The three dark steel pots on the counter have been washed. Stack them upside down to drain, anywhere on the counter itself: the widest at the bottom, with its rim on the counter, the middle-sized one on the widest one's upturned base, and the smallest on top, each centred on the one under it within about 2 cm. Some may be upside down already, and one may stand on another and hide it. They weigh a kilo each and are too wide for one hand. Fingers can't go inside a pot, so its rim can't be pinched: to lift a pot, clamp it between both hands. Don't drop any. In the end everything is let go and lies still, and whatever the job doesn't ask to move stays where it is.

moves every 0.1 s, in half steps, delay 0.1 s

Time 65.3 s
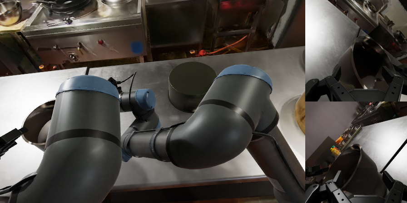C552 R408651369406529517533566567088 L361648338516552584577440522088

R486506500 L499510504510498497500
R484506498 L499512504512500498500
R486506498502502500500 L501510504510500499500
R488506498 L499510504510498499500
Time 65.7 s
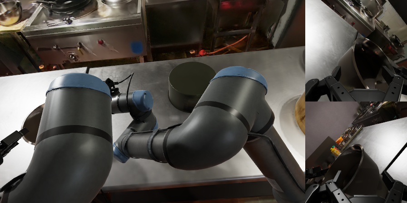C552 R405651368406529518533565568088 L361649339516546588577438518088

R488506500 L501508504508498497500
R490504501 L499508504508498497500
R490506499 L499506504506500499500
R492506499 L500506502506498499500
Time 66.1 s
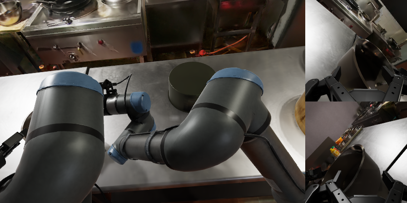C552 R403652368406528519533565568088 L361651340516541590576437515088

R492506499 L500506502506500499500
R496504501 L502506500
R496504499 L502504502504500501500
R496504499500502500500 L502504502
